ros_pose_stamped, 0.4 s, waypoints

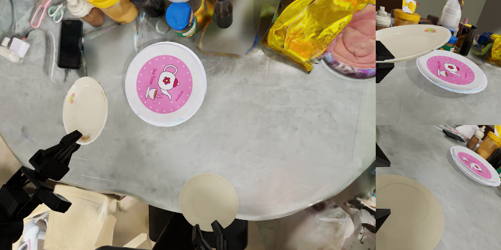R -12 -128 66, 72 42 -56, -7 -75 -66, 57. L 250 226 140, 74 -51 -44, -52 -2 -85, 2. Camera 303 -205 712, -3 19 -98, -1 -98 -19
right_pose: {position: {x: -0.0124, y: -0.1276, z: 0.0656}, orientation: {x: -0.866, y: 0.167, z: -0.355, w: 0.310}}
right_gripper: {position: 0.0568}
left_pose: {position: {x: 0.2503, y: 0.2264, z: 0.1401}, orientation: {x: -0.509, y: 0.679, z: -0.503, w: 0.166}}
left_gripper: {position: 0.0022}

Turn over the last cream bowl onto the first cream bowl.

right_pose: {position: {x: -0.0599, y: -0.1532, z: 0.0571}, orientation: {x: -0.750, y: 0.347, z: -0.385, w: 0.410}}
right_gripper: {position: 0.0560}
left_pose: {position: {x: 0.3051, y: 0.1278, z: 0.1172}, orientation: {x: -0.403, y: 0.776, z: -0.452, w: 0.175}}
left_gripper: {position: 0.0000}
